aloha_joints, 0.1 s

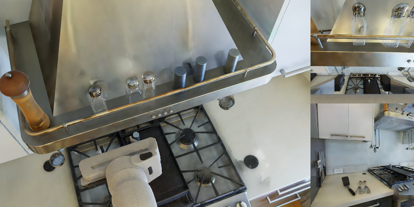R joints -11 -50 4 -122 12 132 34, 375 -16 783, 87 -1 -49, 0 -100 2, 65. Camera -1 -2 1566, 50 -17 -85, -33 -94 -1
[-0.198, -0.875, 0.066, -2.135, 0.209, 2.303, 0.598, 0.83]

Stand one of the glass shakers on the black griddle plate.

[-0.242, -0.697, 0.110, -1.783, 0.169, 2.135, 0.690, 0.84]
